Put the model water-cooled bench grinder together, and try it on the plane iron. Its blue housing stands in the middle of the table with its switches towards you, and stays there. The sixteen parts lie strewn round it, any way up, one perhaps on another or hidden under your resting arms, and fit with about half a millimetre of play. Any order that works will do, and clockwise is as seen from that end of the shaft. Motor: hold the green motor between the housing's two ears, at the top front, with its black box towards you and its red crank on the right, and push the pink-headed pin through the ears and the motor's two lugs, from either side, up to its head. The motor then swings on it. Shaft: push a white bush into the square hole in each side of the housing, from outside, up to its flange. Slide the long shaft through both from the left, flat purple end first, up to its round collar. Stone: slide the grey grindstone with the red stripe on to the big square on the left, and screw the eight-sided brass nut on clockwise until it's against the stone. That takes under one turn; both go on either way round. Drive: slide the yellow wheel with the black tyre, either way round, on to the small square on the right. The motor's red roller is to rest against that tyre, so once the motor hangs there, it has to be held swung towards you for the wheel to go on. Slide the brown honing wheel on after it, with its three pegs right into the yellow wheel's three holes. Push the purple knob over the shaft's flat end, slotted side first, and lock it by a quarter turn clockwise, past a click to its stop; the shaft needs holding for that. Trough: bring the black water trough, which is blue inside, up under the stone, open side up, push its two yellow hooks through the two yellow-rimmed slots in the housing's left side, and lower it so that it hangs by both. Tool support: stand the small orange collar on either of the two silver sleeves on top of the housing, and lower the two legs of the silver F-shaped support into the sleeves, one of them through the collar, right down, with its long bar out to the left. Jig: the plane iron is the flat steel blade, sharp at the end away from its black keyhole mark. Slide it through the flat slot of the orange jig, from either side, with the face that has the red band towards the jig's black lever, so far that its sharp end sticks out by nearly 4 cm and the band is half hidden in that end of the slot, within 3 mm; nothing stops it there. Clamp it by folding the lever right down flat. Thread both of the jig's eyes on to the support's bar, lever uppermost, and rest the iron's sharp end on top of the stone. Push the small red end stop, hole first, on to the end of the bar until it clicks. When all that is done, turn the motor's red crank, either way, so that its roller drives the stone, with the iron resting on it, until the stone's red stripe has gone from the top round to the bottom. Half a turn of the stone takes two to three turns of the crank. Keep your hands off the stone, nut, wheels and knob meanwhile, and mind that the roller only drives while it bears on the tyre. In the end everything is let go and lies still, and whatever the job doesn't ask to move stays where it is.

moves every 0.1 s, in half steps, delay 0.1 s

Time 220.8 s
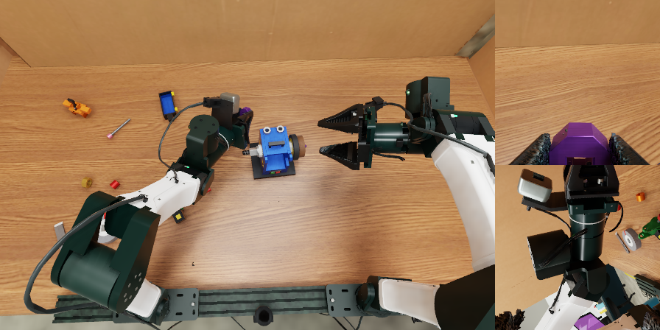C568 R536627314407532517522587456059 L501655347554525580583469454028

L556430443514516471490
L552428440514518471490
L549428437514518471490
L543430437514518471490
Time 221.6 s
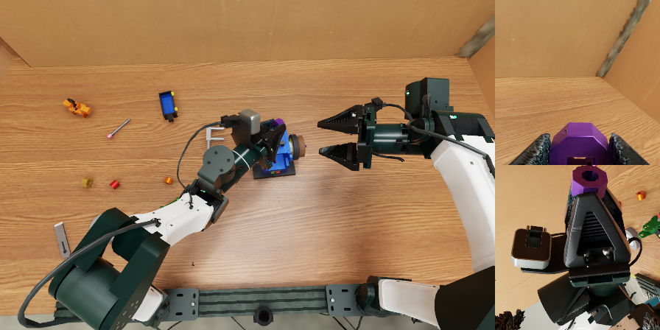C568 R536627314407532517521587456059 L519640329571497570562456435028

L515456456508512484490
L510456459508510484490
L507456460507510486490
L506458464506510487490
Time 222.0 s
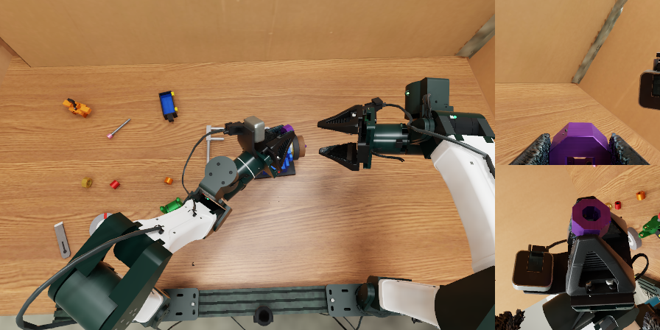C568 R536627314407532517521587456059 L523636323575491566555452431028

L505458468508508488490
L503462472508508488490
L501466473508508490490
L501468473507506492490
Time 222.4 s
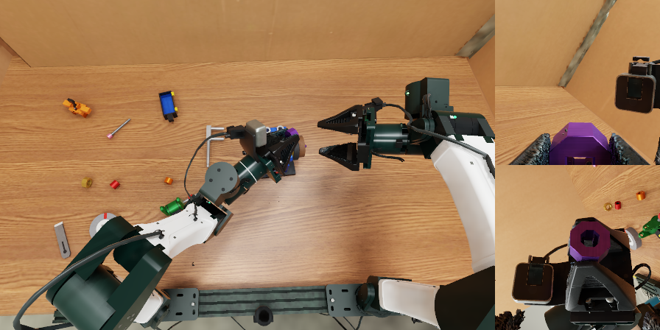C568 R536627314407532517521587456059 L524634320576487563550451429028

L502468471507506492490
L498466474507506492490
L496466482509504492490
L494470485508502494490
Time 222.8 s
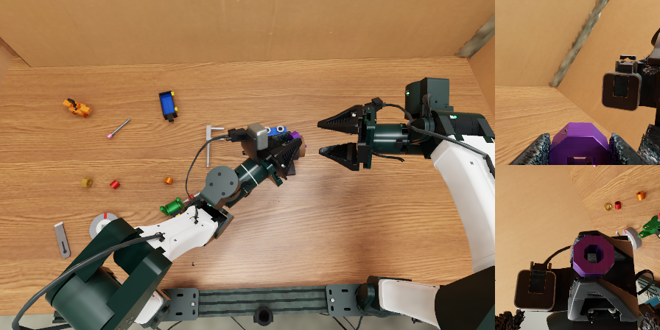C568 R536627314407532517521587456059 L525633318578485561547450428028

L494472485508502494490
L494474487506502496490
L494474487506502496490
L495478490506502496490
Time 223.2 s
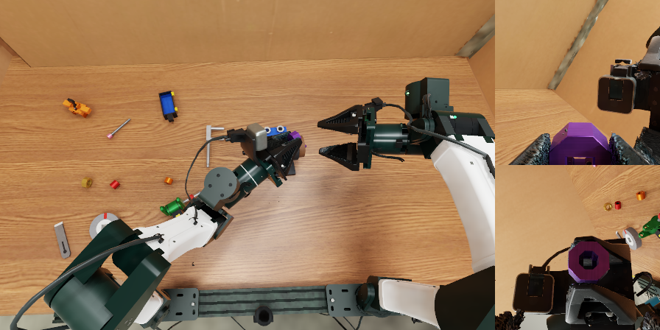C568 R536627314407532517521587456059 L525631317577483561547450427028

L498490493
hold
hold
hold
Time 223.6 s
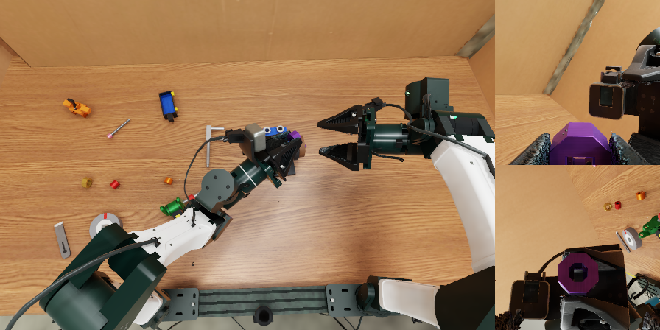C568 R536627314407532517521587456059 L525629316578481560545451426028

hold
R486504504
R475508506499498502500
R466512501493500502500
R463512498490500503500
R476508496489502502500
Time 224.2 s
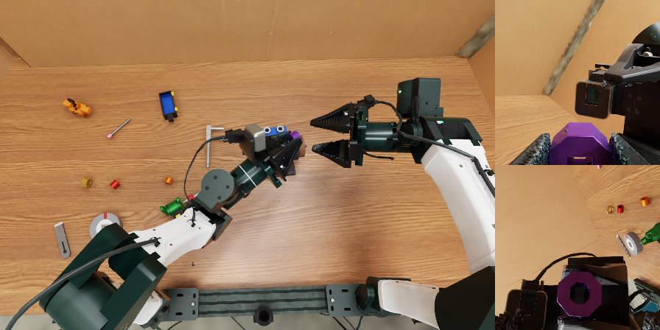C568 R532629316406530517521589461059 L525629316578481560545451426028

R480508497485504499500
R481508500490504499500
R478508501492504497500
R481510500493504496500
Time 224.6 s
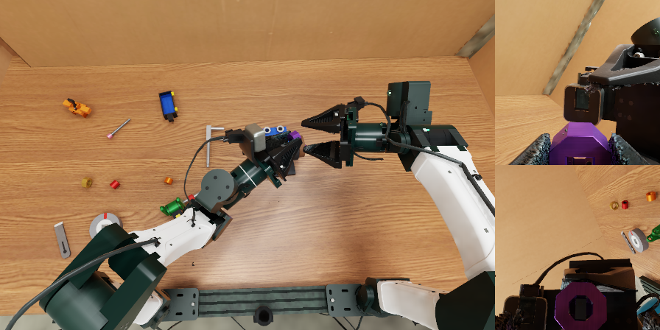C568 R528630316405528516519589459059 L525629316578481560545451425028

R485510501493504496500
R486510504496506494500
R486510504496506494500
R486510504496506494500
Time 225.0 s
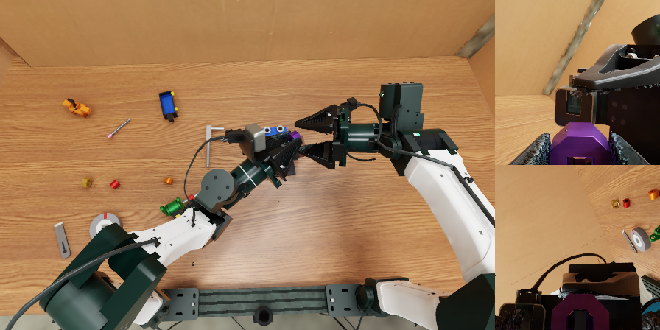C568 R525630316405528516519589458059 L525629316578481560545451425028

R492508504496506494500
R499506504496506494500
R501504504498504495500
R501502504499504496500
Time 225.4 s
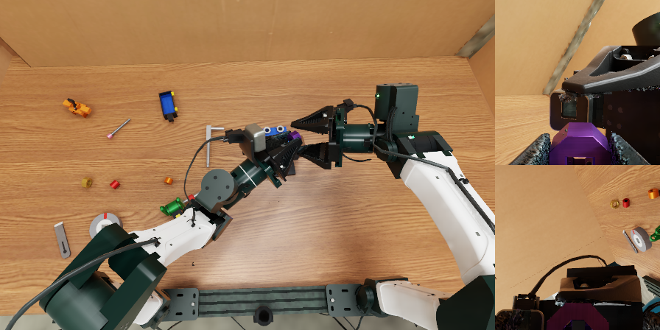C568 R523631316405528516519588456059 L525629316578481560545451425028

R501502504499504496500
R501502504499504496500
hold
hold
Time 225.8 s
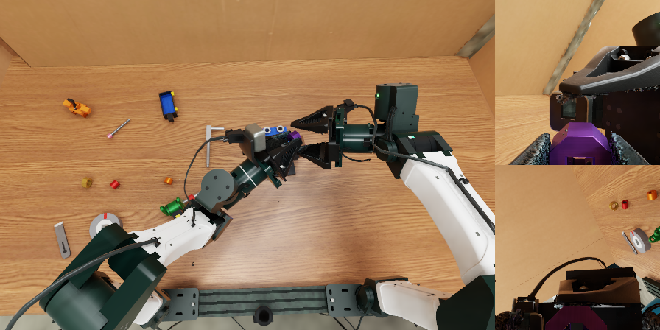C568 R523632317406529516519587455059 L525629316578481560545451425028

hold
hold
hold
hold
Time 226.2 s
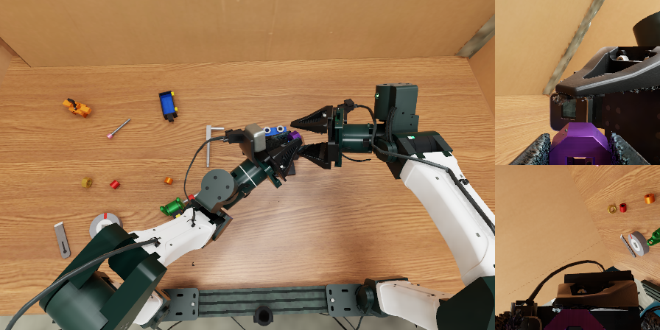C568 R523632317406530517520587455059 L525629316578481560545451425028

hold
R500498500500500500460
R500498500500500500460
R500498500502500501462
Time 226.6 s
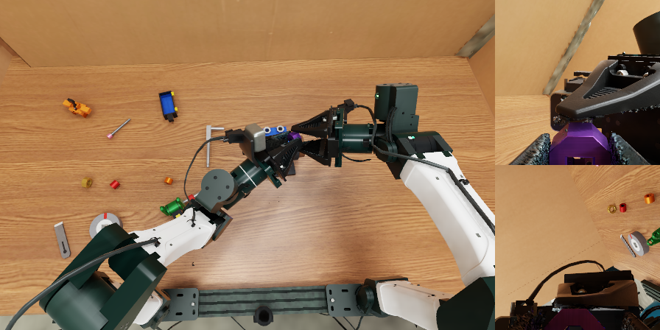C568 R523632317406530517520587455033 L525629316578481560545451425028

R500498500500500500472
R500500500500500500473
R500498500500500500473
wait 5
L499498502500500500514
L499498502500500500512
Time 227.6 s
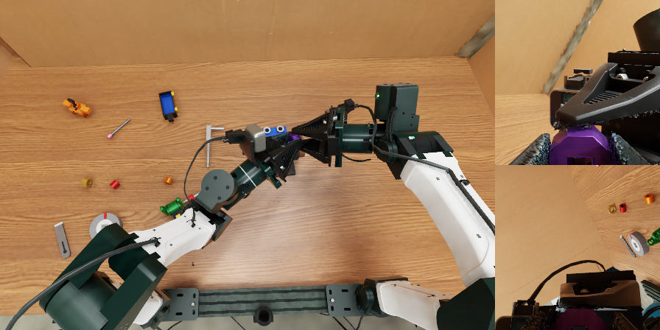C568 R524632317406531517520587455028 L525630316578481559545451425028

L499498502500500500510
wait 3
L491500497
L480502491
L474504485
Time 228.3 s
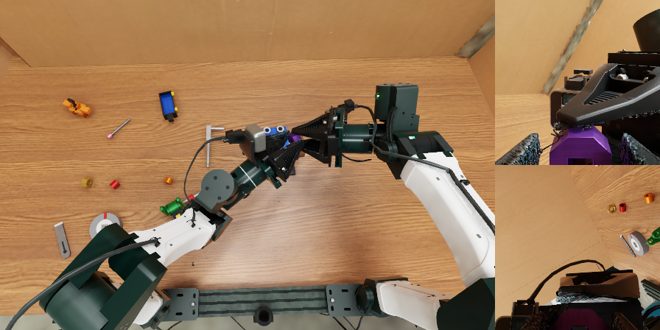C568 R524632317406531517520587455028 L525629316578481559545451425039

L467510480
L467514478
L470514477
L473514480
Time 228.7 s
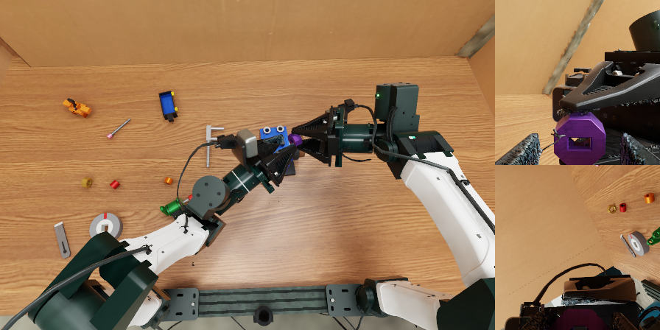C568 R524632317406531517520587455028 L520630313578480560545451425039

L476512483
L480512485
L480512485
L480512485
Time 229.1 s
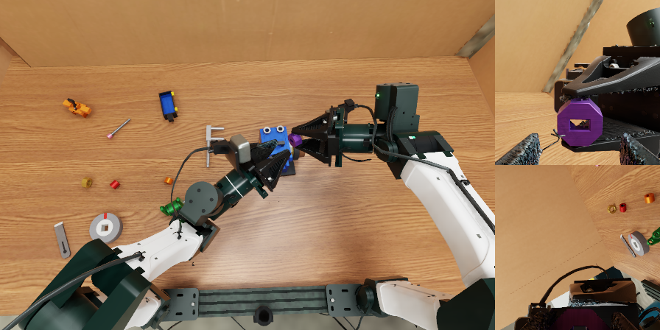C568 R524631317406531517520587455028 L518630311578480560545451425039

L479512487
L487512489
L490510492
L493508496
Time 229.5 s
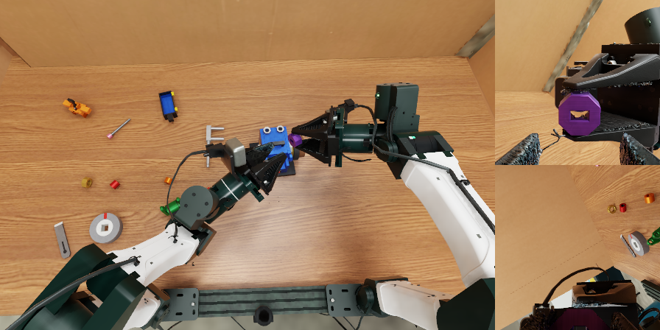C568 R524631317406531517520587455028 L516631309578480560545451425039

L493510496
L493510496
L493510496
L495508496
L497504497
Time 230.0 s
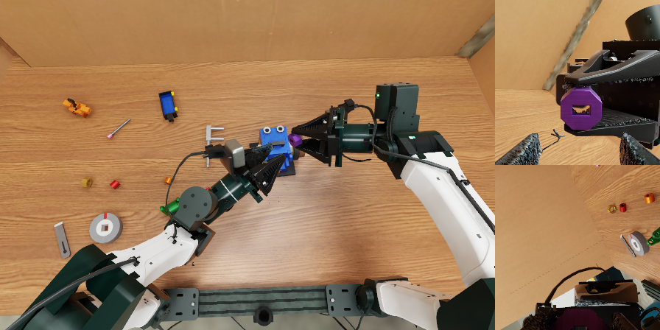C568 R524631317406531517520587455028 L515631309578480559545451425039

hold
hold
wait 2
R508510509501502498490 L497502501502498505500
R515518518499506497490 L497506503506498508500
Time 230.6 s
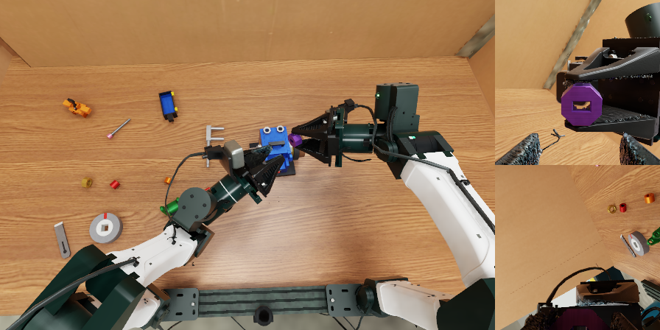C568 R524631317406531517520587455028 L515632309578481559544451425039

R529540533494512494490 L494516506509498516500
R539562547488518492490 L492530510512498525500
R541568548486520491490 L495530509512500525500
R546576545482522490490 L496532507516502527500
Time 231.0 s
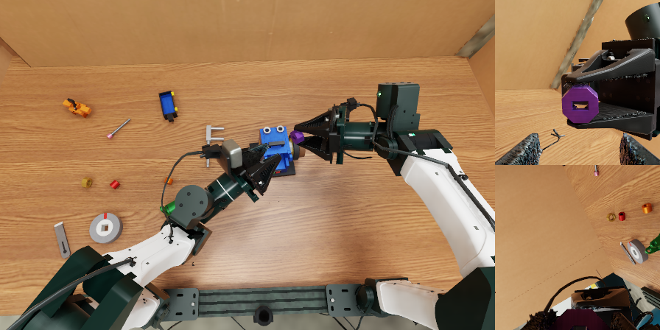C568 R526634320407532521520587454028 L513633310578483560548457424039

R551584543479522488490 L496534505517502529500
R558598545474526489490 L494542506516502533500
R547584535478520490490 L498538506512502527500
R548584527480520491490 L496536505516504527500
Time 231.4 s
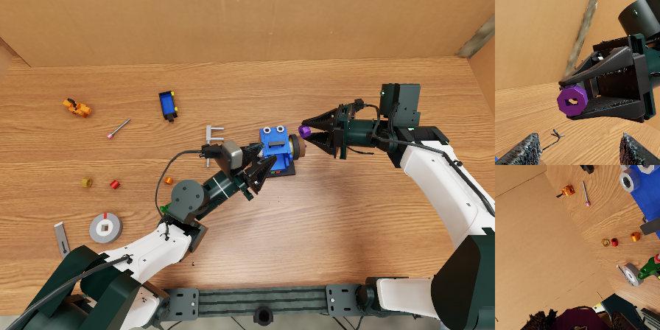C568 R532643328411537528518583448028 L511636311580488558553469421039

R553590525478522490490 L494538504517506529500
R560602527474526489490 L491546508516506533500
R550596515474522491490 L497544503512504527500
R549600511474520491490 L495540502514506526495
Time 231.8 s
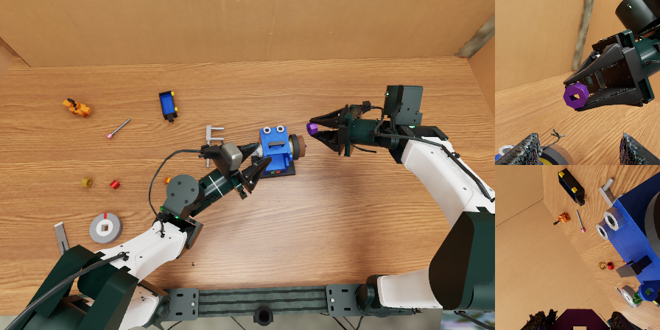C568 R539650333415541534517581443028 L509639312582492557555482418039

R552604509473520493490 L492546504516506529495
R558616509471522492490 L487554506516508533500
R544598500475518493490 L493546502512506527500
R528600493477516494490 L489548501517510531500
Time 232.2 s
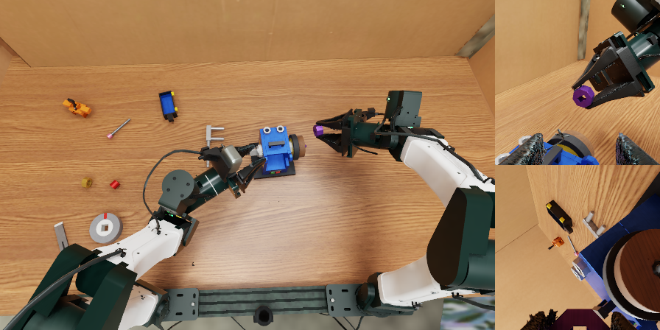C568 R546660337420546538514576437028 L506642313584497555555496416035

R517604489479514495490 L483554500522512535500
R502604482476512496490 L473560499529516539500
R486594474475510498490 L473562493534520543500
R483566475479508499490 L470562488536524542500
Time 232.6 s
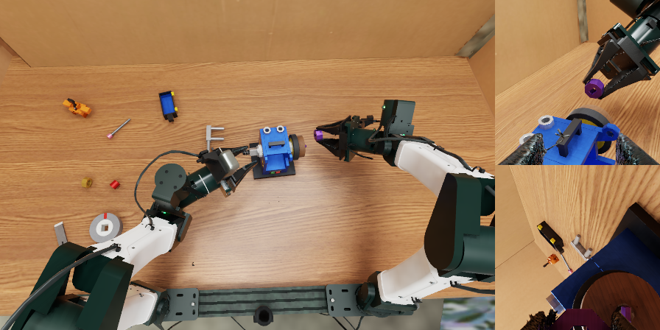C568 R547670338423549541513575435028 L502648314585505552551513415035

R484552473479506499490 L472558484539526539500
R495548477479506499490 L474558491543528536500
R501544479482506498490 L480560497543530534500
R503542480484506499490 L488568517542530531500
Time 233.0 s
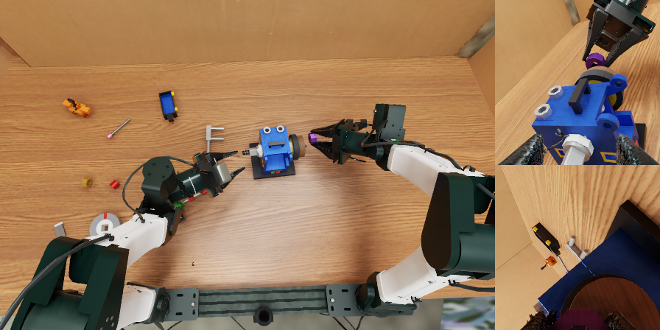C568 R544672337423549540512574434028 L495656313588512545538538416035

R503542480484504499490 L497558535542530525500
R503540480485504499490 L502544539538526517500
R503540480485504499490 L504538531532520513500
R504536482487504500490 L504534525526518511500
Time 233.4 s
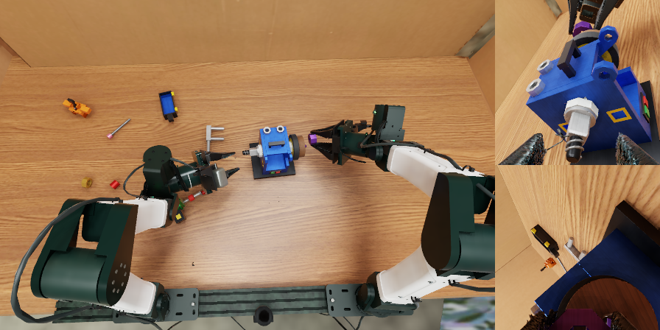C568 R544673337423550540512572432028 L493665318591516537523555420035

R503524491492502499490 L504530527523514508500
R501510496 L502526524519512506500
L504526520513510505500
L502522518511508504500
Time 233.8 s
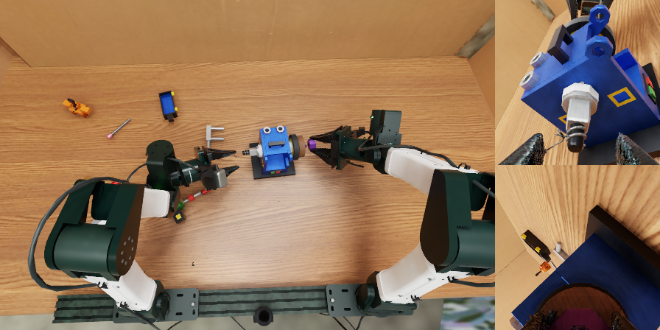C568 R545677335424552539511569428028 L493669320593516534516564425035

L503516516508506503500
L501516515508506503500
L503518516508506503500
L500522517506506502500
